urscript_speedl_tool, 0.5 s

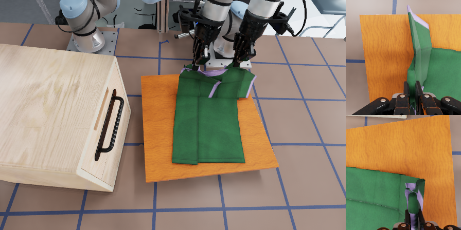R 110 472 465, -12 98 -17, -9 16 98, 12. L 263 471 489, -4 99 -16, 10 -15 -98, 11. Camera 713, 6 87 48, 100 -6 0

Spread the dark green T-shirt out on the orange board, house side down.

speedl(in_tool([-0.005, 0.068, 0.061, 0.19, -0.04, 0.14]), a=5) # right
rq_move(255) # right
speedl(in_tool([0.001, -0.068, 0.062, -0.20, 0.03, 0.10]), a=5) # left
rq_move(254) # left
